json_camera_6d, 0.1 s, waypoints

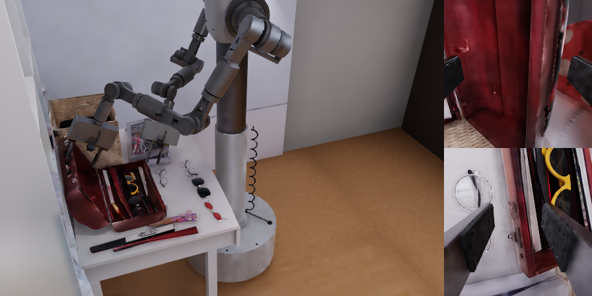R -309 56 2047, -28 95 11, -90 -22 -38, 41. L -546 48 1769, -47 82 34, -81 -24 -54, 94. Base. Camera 1303, 0 -83 -56
{"right": {"position": [-0.309, 0.056, 2.047], "rotation": [0.339, 0.209, -0.917, -0.897, -0.222, -0.382], "gripper": 0.041}, "left": {"position": [-0.546, 0.048, 1.769], "rotation": [0.357, 0.526, -0.772, -0.809, -0.240, -0.537], "gripper": 0.094}, "base": [0.000, 0.000, 0.000]}

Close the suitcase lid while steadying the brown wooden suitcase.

{"right": {"position": [-0.316, 0.074, 2.050], "rotation": [0.341, 0.205, -0.918, -0.897, -0.223, -0.383], "gripper": 0.041}, "left": {"position": [-0.553, 0.060, 1.772], "rotation": [0.356, 0.529, -0.770, -0.803, -0.247, -0.542], "gripper": 0.094}, "base": [0.000, 0.000, 0.000]}
